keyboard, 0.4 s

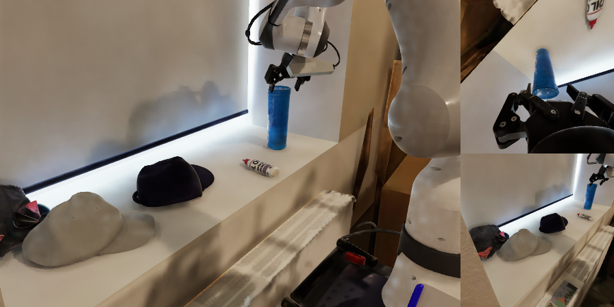R 177 278 1326, -15 85 50, -96 0 -29, 88. Camera 497, 0 35 94, 100 0 0

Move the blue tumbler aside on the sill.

> a5 f3 w20
